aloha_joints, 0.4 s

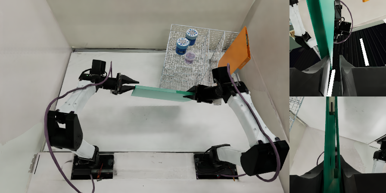R joints 8 69 64 -57 -27 105, 264 -157 220, 34 50 -79, -94 10 -34, 14. L joints -9 87 68 -38 73 -104, 282 84 283, 0 -97 -25, 94 -8 32, 17. Camera -170 42 953, 51 0 -86, -1 -100 -1
[-0.161, 1.526, 1.183, -0.656, 1.268, -1.821, 0.19, 0.143, 1.212, 1.123, -1.001, -0.472, 1.834, 0.16]

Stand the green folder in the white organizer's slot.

[0.041, 1.413, 1.173, -0.830, 1.284, -1.743, 0.64, 0.127, 1.181, 1.170, -1.051, -0.461, 1.776, 0.00]
